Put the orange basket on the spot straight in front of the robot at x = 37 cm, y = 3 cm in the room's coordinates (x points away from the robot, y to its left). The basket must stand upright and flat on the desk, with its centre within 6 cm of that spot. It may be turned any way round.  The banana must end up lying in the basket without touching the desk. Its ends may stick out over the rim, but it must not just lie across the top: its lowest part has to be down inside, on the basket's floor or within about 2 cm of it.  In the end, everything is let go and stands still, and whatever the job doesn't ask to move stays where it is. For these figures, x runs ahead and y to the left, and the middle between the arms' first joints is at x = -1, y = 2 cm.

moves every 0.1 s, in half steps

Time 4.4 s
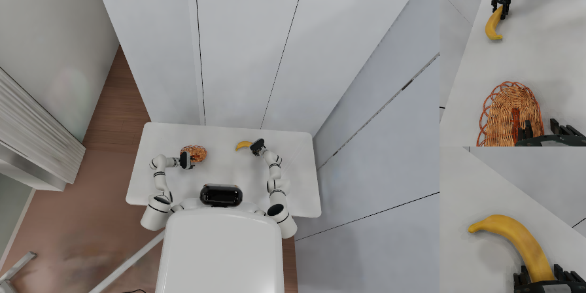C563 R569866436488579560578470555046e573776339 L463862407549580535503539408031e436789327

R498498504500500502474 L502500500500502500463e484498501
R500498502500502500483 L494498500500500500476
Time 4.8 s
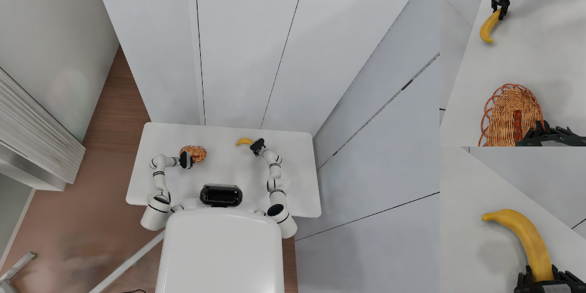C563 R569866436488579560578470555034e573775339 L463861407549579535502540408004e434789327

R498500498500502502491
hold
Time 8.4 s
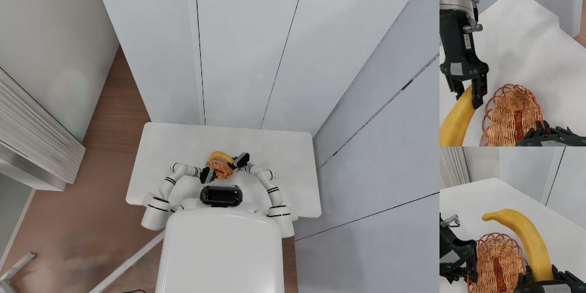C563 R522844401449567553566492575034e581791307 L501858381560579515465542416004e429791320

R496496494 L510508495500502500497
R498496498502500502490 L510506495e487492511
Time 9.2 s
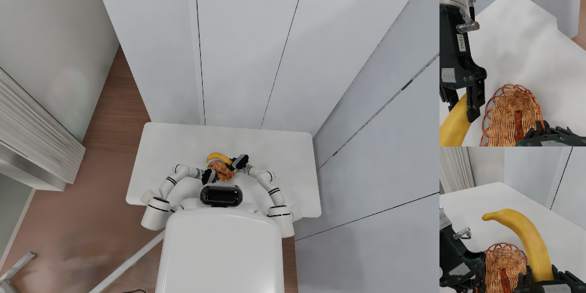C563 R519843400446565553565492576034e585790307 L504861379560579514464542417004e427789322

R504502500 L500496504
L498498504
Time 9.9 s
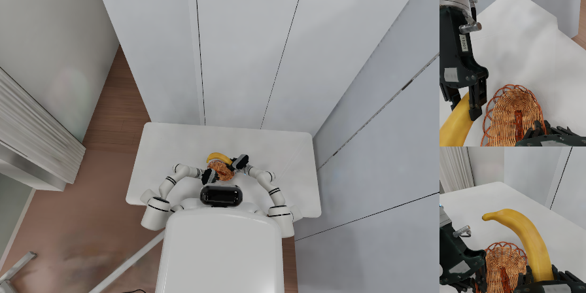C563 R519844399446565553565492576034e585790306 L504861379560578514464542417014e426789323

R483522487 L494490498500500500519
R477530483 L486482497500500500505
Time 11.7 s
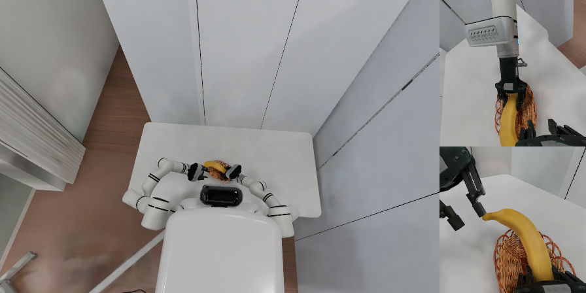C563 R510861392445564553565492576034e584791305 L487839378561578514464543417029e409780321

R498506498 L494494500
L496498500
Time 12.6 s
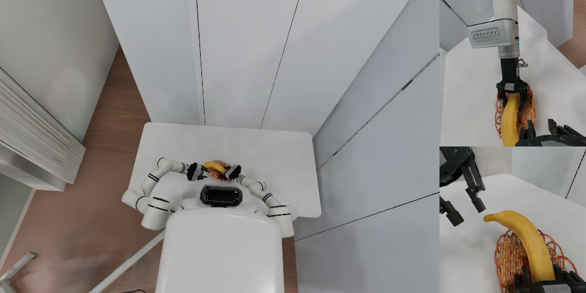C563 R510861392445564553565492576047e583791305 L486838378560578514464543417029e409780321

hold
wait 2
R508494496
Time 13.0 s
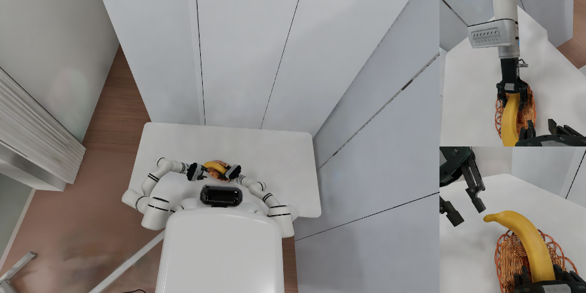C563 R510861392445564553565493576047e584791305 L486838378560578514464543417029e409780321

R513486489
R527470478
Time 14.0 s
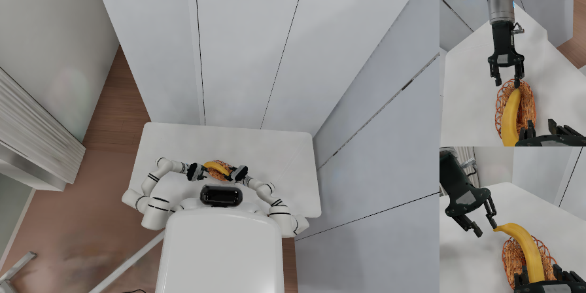C563 R517844384445564553565493576047e591789294 L486838378560578514464543417029e409780321

hold
hold
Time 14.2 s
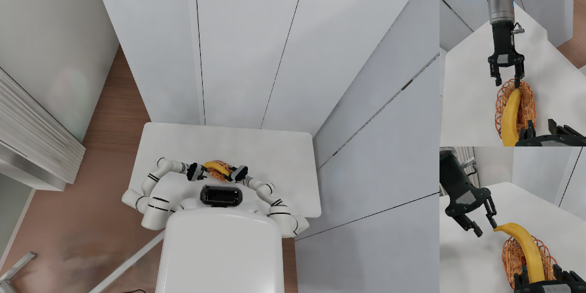C563 R517844384445564553565493576047e591789294 L486838378560578514464543417029e409780321

hold
hold
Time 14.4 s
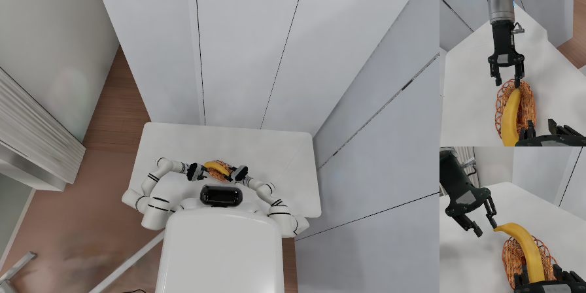C563 R517844383445564553565493576047e591789294 L486838378560578514464543417029e409780321

hold
hold
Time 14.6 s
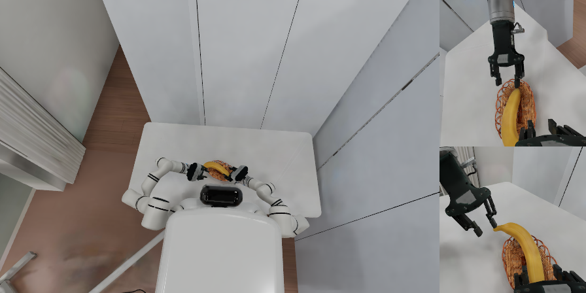C563 R517844383445564553565493576047e591789294 L486838378560578514464543417029e409780321

hold
hold
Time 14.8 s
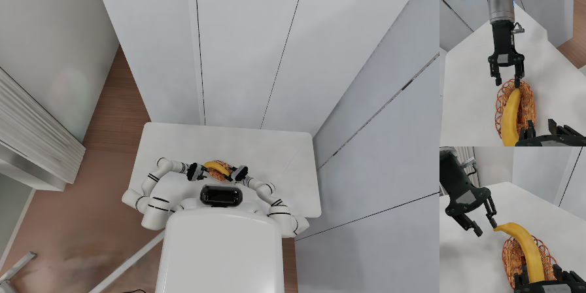C563 R517844383445564553565493576047e591789294 L486838378560578514464543417029e409780321

hold
hold
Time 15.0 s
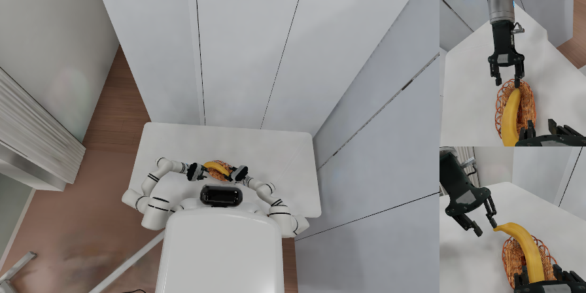C563 R517844383445564553565493576047e591789294 L486838378560578514464543417029e409780321

hold
hold
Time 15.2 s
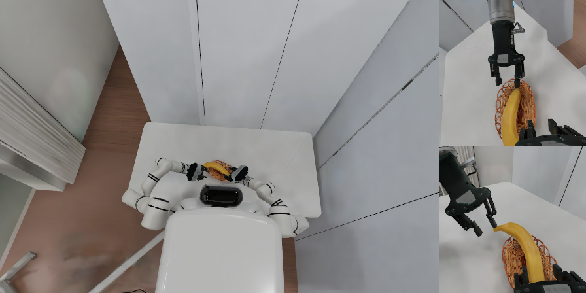C563 R517844383445564553565493576047e591789294 L486838378560578514464543417029e409780321

done
